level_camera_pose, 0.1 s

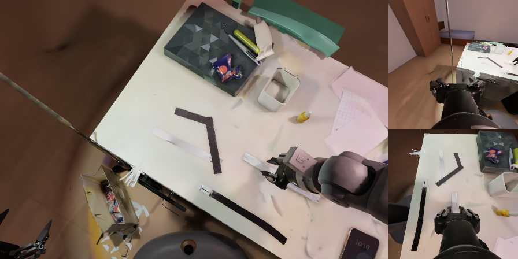R 202 870 100, -30 93 20, 54 -1 84, 32. L -372 734 -23, 17 60 78, 97 1 -22, 102. Camera 890, 0 97 23, 100 0 0
R550718275470593520554499584032 L407684244517560578597501478102

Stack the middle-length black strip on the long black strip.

R544714277473593524565499576031
